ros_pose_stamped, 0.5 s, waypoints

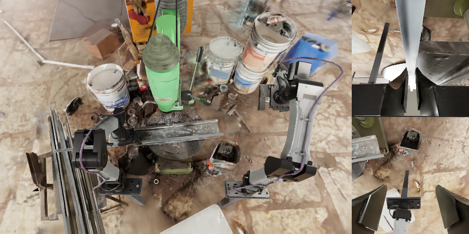R 274 -359 320, 49 -2 -87, -3 -100 0, 87. L 229 242 34, -3 -25 -97, 99 14 -7, 12. Camera -182 15 1000, 51 3 -86, 3 -100 -2
right_pose: {position: {x: 0.2736, y: -0.3591, z: 0.3202}, orientation: {x: 0.967, y: -0.013, z: 0.254, w: 0.005}}
right_gripper: {position: 0.0870}
left_pose: {position: {x: 0.2288, y: 0.2419, z: 0.0341}, orientation: {x: 0.646, y: 0.753, z: -0.106, w: 0.068}}
left_gripper: {position: 0.0123}

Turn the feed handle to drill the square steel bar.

right_pose: {position: {x: 0.2823, y: -0.3121, z: 0.3234}, orientation: {x: 0.954, y: -0.081, z: 0.265, w: -0.115}}
right_gripper: {position: 0.0802}
left_pose: {position: {x: 0.2250, y: 0.3086, z: 0.0824}, orientation: {x: 0.683, y: 0.713, z: -0.120, w: 0.105}}
left_gripper: {position: 0.0000}
